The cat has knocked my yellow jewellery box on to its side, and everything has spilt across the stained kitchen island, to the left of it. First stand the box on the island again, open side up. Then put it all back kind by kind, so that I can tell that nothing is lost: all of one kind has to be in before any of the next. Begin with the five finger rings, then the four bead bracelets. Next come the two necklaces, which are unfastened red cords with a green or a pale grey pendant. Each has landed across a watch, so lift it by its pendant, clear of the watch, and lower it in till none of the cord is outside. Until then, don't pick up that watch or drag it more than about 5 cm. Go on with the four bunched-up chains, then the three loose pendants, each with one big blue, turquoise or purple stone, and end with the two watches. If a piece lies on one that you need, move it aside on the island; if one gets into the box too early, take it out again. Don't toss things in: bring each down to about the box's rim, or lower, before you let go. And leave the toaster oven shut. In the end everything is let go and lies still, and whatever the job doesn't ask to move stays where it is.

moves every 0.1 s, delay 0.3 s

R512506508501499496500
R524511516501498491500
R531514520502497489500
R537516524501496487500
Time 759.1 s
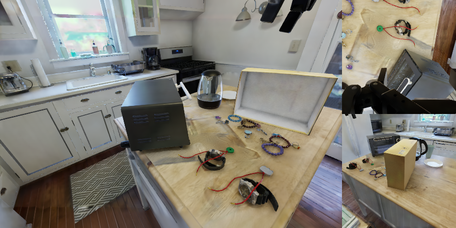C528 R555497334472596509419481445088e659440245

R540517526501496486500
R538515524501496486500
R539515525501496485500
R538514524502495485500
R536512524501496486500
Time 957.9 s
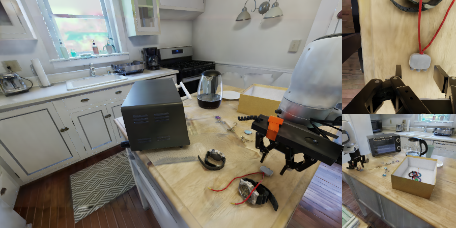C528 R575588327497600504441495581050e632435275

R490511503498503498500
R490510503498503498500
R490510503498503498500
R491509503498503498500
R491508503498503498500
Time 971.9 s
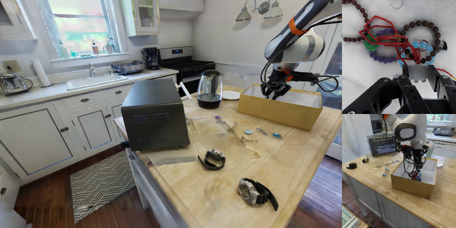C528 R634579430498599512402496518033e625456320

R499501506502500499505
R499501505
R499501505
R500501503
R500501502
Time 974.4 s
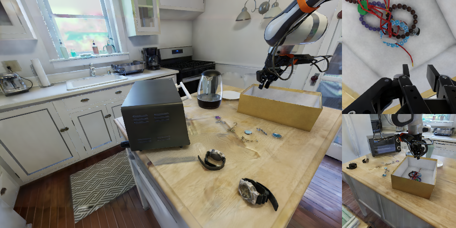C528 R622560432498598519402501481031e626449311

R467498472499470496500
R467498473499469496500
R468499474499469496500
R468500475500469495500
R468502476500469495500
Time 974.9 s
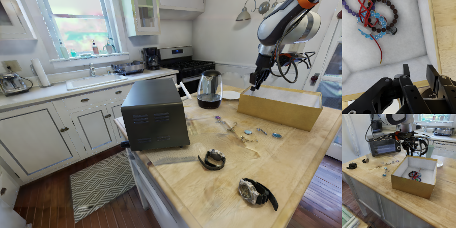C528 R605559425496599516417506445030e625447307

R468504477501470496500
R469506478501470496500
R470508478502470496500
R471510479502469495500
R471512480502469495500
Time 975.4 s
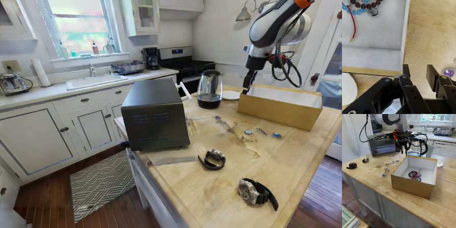C528 R591561418494599515441508420030e623446305

R471514481502469495500
R471516483502469495500
R471518484502469495500
R471519485502470495500
R471519486502470496500
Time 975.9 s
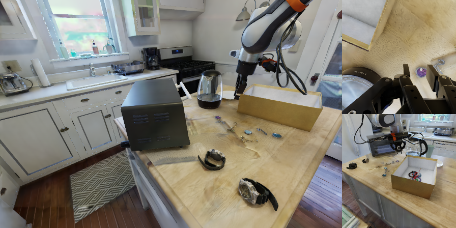C528 R579564413493599514470511405030e621447305

R471519487502470496500
R473522488502469495500
R474524489503469495500
R479532492499477495500
R485536495497485495500
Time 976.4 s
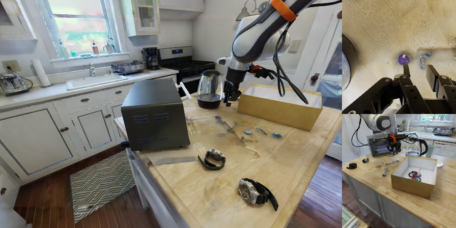C528 R566571407491599513505513401030e617449307

R490536499495490495500
R493532502495493495500
R495524502496494495500
R498519502496495495500
R500515501496496495500
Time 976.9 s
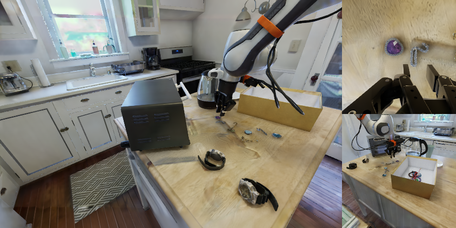C528 R559582403493599509526511404030e613453311

R501512501496496495500
R501510500496497496500
R502510500496497496500
R502510500496497496500
R502508500497497497500
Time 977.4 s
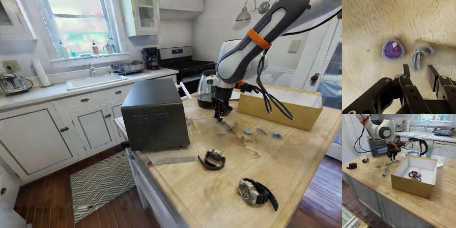C528 R557589403496600505527506404030e610458315

R502507500497497497500
R502506499497497497500
R503504499497497497500
R503503499498497497500
R503502499498497498500
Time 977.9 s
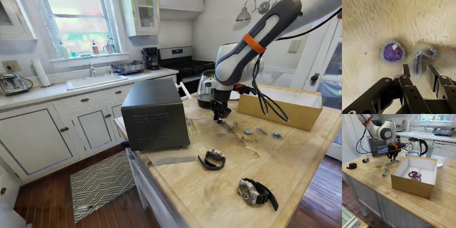C528 R557592404497600502528503404030e609461317

R503501499498497498500
R503501499498497498500
R503501499498497498500
R503500499499497498500
R502500500
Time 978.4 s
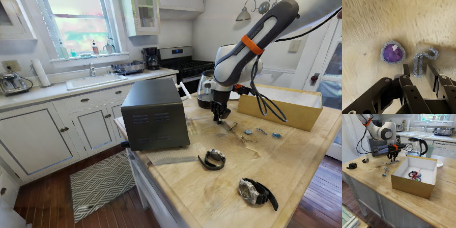C528 R557593404498600501528502404030e608461318

hold
hold
hold
R501500500500500500470
R501500500500500500470
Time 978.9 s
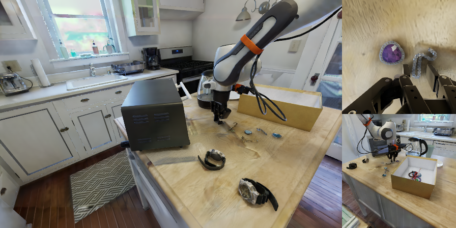C528 R558593403500600500530500405030e608462318

R501500500500500500474
R501500500500500500484
R501500500500500500490
R501500500500500500490
R501500500500500500490
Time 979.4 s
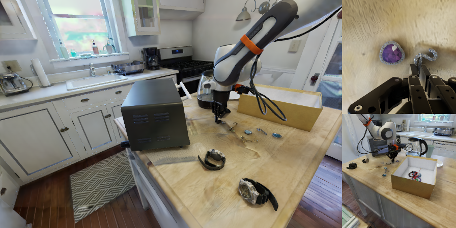C528 R558593403500600500531500405010e609461317

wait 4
R500480500505501503490
R500460501511501506490
R507442502513501507490
R516431499512500507490
R527430498509500505490
R536433500506500503490
R541438502503500501490
R543442502
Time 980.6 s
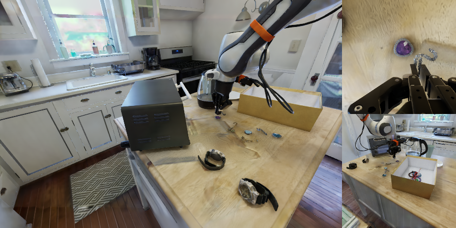C528 R558579407494599510530511405010e612455313

R531460498
R518477495
R507492492
R501500491
R501501491
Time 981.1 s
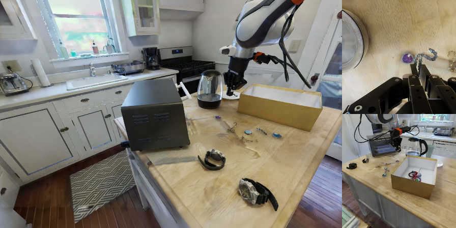C528 R571558412493599514530515406010e622446304

R500499492
R499498494
R499497496
R499497497
R499498499
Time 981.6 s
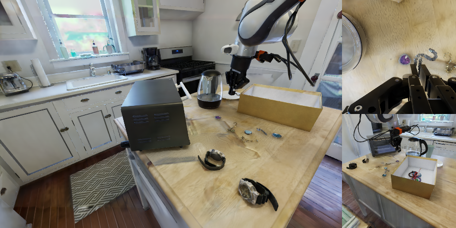C528 R573558410493599513530514406010e623445303

hold
hold
R499501502
R500501502
R500501502
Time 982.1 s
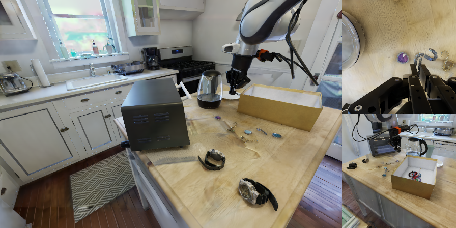C528 R572557409493599513530514406010e623444302

hold
hold
R514501507501501499490
R528501512501502499490
R541501517
R536501514
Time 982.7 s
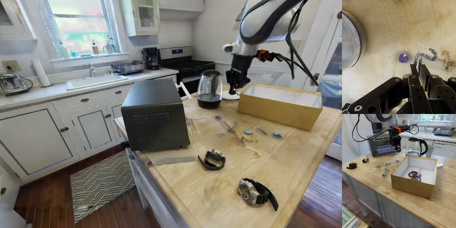C528 R572557409493599514530515406010e623444302

R538500514500501499490
R538500514500501499490
R541499515
R533499512500501500490
R534500513
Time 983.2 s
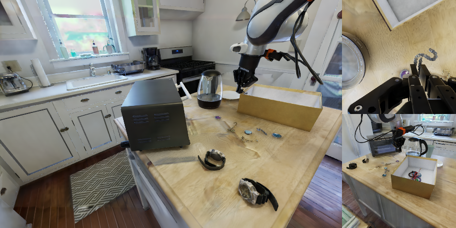C528 R584557414494599515528516405010e626444303

R536500514500501500490
R540500516
R531500514
R532501515500501500490
R533502517
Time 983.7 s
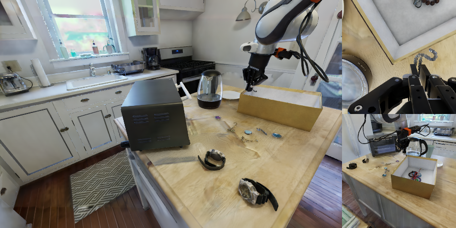C528 R598557419497599515526516405010e629444304

R538503520500502501490
R529504519
R526515519
R522526519499501501490
R522533519
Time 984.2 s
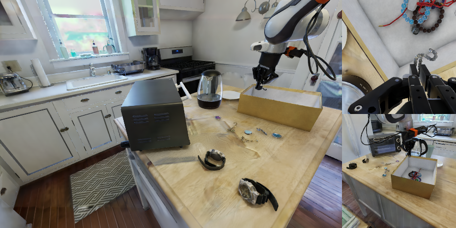C528 R613557423499599516524516404010e631445305

R516528517499501502490
R510527515
R503524513
R500523511
R498521510
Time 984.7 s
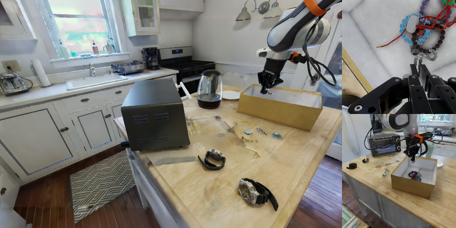C528 R622565426500599516523515404010e632447310

R498519509499501502490
R498516509
R498513509
R498512509
R498512509
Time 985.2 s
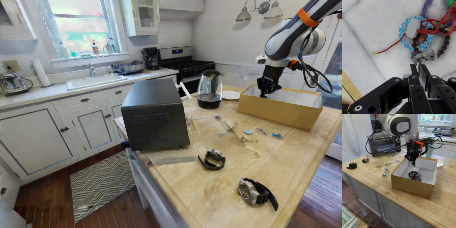C528 R623573427500599515523515404010e631450314

R498512509
R498510508
R498507508500501502533
R498504508500501503533
R498503508500501503532
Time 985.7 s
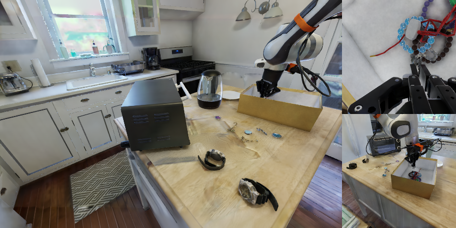C528 R623576427500599515523514404010e631452316

R498503508499501503522
R498503507499500502512
R498503506
R498503504
R499502502
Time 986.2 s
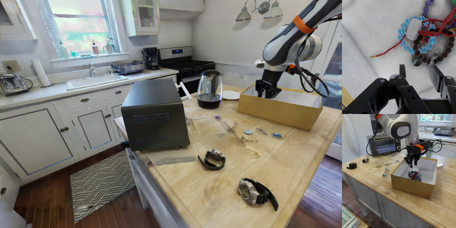C528 R623577428499599515522515404042e631452317

hold
R500499498
R500498498
R500498498
R500499498
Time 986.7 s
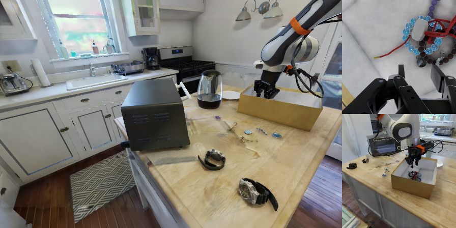C528 R622578429498599515522515404043e630454318

R500499498
R500499498
R500499498
R500499498
R500499498
R500499498
R500499498
R500499498
R500499498
R500499498
R500499498
R500499498
R501499498
hold
R496477496501501500500
R492455493
